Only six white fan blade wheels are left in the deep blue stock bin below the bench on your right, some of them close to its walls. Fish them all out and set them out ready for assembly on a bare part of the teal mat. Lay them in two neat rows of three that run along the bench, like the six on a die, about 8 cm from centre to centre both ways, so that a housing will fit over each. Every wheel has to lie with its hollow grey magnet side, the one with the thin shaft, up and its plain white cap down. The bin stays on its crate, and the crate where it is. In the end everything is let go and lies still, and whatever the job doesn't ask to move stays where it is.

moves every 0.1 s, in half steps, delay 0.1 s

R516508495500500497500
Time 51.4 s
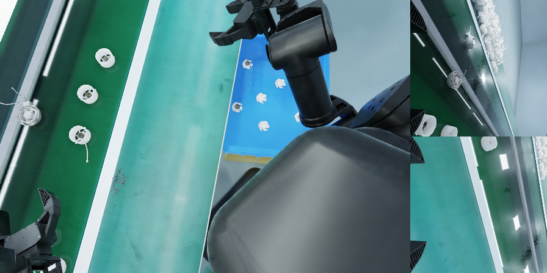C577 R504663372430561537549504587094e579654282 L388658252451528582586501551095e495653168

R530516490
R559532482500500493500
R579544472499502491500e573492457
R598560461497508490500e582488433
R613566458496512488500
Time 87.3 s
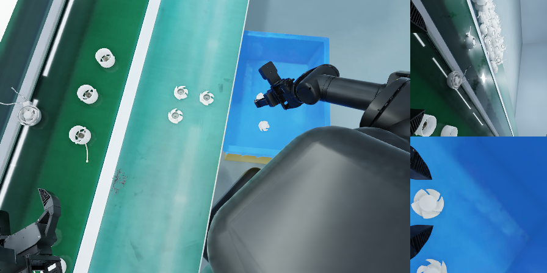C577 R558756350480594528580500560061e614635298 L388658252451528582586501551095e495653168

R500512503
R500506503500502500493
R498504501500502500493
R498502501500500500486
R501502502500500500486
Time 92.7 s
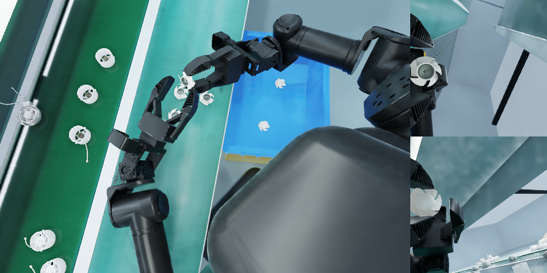C577 R487641316418468452494587452036e598631319 L487641317548477585582477447064e479654182

L505500506500500500493e472494498
L504502502498502501486
L503500500500502500486
L500500500500500500486
L502500499500500500486
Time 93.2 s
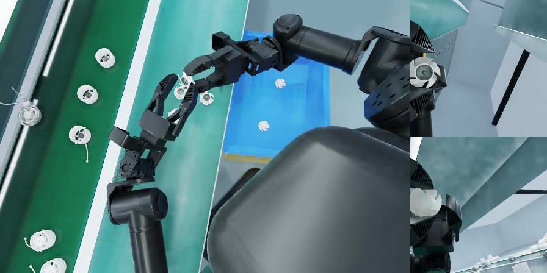C577 R487641316418468452494587452036e598631319 L487641319548477585582476447048e476653182

L502500499500500500486
L502500499500500500486
L500500500500500500486
L500500500500500500486
L500500500500500500493
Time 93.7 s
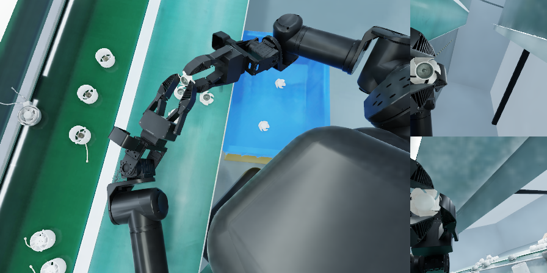C577 R487641317418468453494587452036e598631319 L487640318548477585582476447037e476653182

R502500499500500500527 L500500500500500500493
R503500500500500500527 L500500500500500500493
R514508512502502496521 L489498485
R524516522504504495508 L480496472
R548532542510506490500 L469498454496502505490e463484455
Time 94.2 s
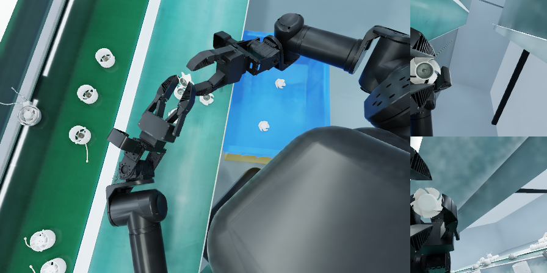C577 R488641317418469452495588453061e599630320 L486640317548477585582476447037e474653180

R567546555515508484500e543454518 L462498441493506510490e452476444
R583564566524510475500e556436523 L468512446488512521490
R589578561531510468500 L484522457484516526490
R590586556536508464500 L500538473476520535490
R590590553539504465500 L514550485472524543490
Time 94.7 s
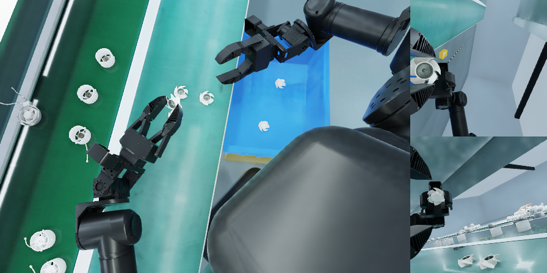C577 R507657330411497454512595472062e610618323 L480645304558496581579482442037e462647171

R588592550539500465500 L532556499471528546490
R586592547539500462500 L543560508470528547490
R586592547540498463500 L551560512470526547490
R589598541540496463500 L552560514471526548490
R588596543540496463500 L554564513472524547490
